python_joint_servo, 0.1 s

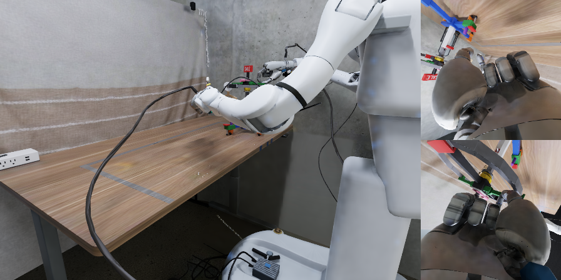R joints -83 -47 47 -108 -22 53 24, 433 -348 293, 50 25 -83, -77 -30 -56, 0, tips -41 -157 227, -41 -161 226, -20 -142 134, 1 -143 131, 21 -149 123. L joints 33 35 38 -99 6 1 -15, 563 -62 180, -10 -75 -65, 99 -14 1, 11, tips -61 154 216, -61 173 216, -32 149 122, -11 151 120, 9 157 112. Camera -16 916 329, 50 -82 -27, -85 -52 0
right.servo_j([-1.454, -0.818, 0.820, -1.889, -0.385, 0.921, 0.426])
right.gripper.move(0.000)
right.move_thumb(-0.041, -0.157, 0.227)
right.move_index(-0.041, -0.161, 0.226)
right.move_middle(-0.020, -0.142, 0.134)
right.move_ring(0.001, -0.143, 0.131)
right.move_little(0.021, -0.149, 0.123)
left.servo_j([0.579, 0.606, 0.671, -1.721, 0.096, 0.025, -0.265])
left.gripper.move(0.011)
left.move_thumb(-0.061, 0.154, 0.216)
left.move_index(-0.061, 0.173, 0.216)
left.move_middle(-0.032, 0.149, 0.122)
left.move_ring(-0.011, 0.151, 0.120)
left.move_little(0.009, 0.157, 0.112)

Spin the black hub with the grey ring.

right.servo_j([-1.446, -0.823, 0.817, -1.893, -0.395, 0.930, 0.423])
left.gripper.move(0.013)
